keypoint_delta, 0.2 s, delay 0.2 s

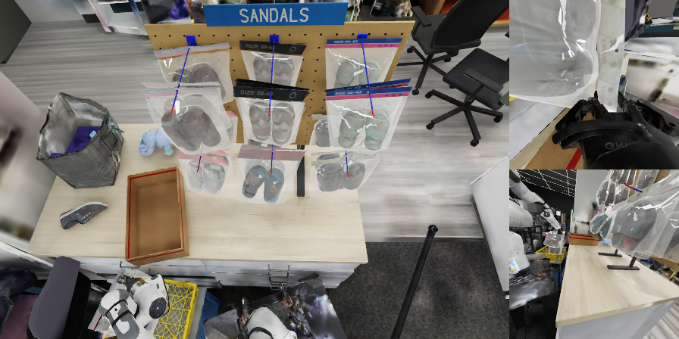R -644 1333 237, -69 60 41, -60 -79 16, 47. Camera 1447, -6 87 49, 100 6 0

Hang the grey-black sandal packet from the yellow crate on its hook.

R564411495511453564558517550
